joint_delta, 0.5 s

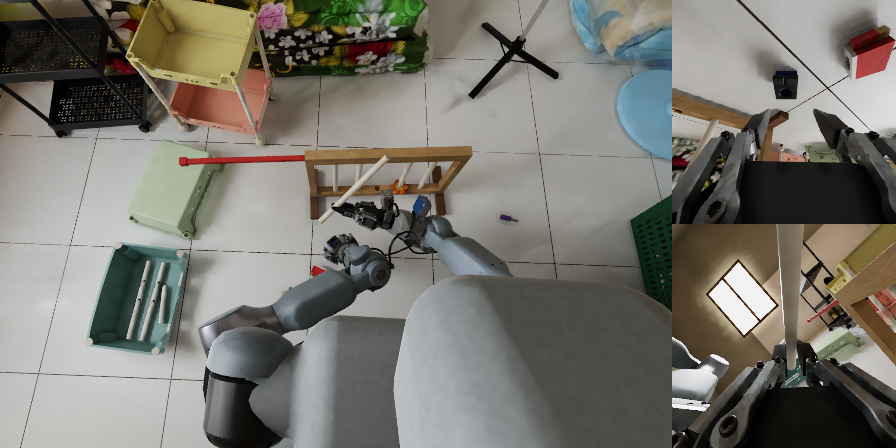R joints -42 70 -29 58 69 8 -67, 381 132 296, 10 96 27, 78 9 -62, 15. L joints 58 -68 29 -94 106 15 84, 335 137 80, 42 34 -84, -67 74 -4, 60. Camera 75 114 1201, 28 1 -96, 6 -100 0

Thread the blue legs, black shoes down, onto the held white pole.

R521498496499499481485485 L505448468526524475529499
